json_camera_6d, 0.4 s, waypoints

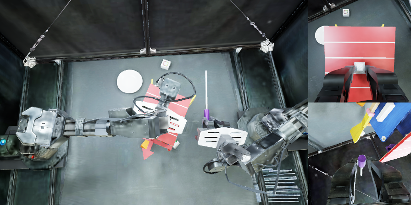R 175 56 722, -23 -38 90, -96 -6 -27, 17. L 23 39 717, 15 -10 98, 93 36 -10, 20. Camera 981, -1 -32 -95
{"right": {"position": [0.175, 0.056, 0.722], "rotation": [-0.153, 0.924, 0.349, -0.960, -0.056, -0.273], "gripper": 0.017}, "left": {"position": [0.023, 0.039, 0.717], "rotation": [0.342, -0.928, -0.148, 0.928, 0.358, -0.102], "gripper": 0.020}}

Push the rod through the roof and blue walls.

{"right": {"position": [0.175, 0.056, 0.721], "rotation": [-0.154, 0.924, 0.350, -0.961, -0.056, -0.272], "gripper": 0.000}, "left": {"position": [0.017, 0.041, 0.721], "rotation": [0.319, -0.932, -0.170, 0.930, 0.343, -0.130], "gripper": 0.000}}
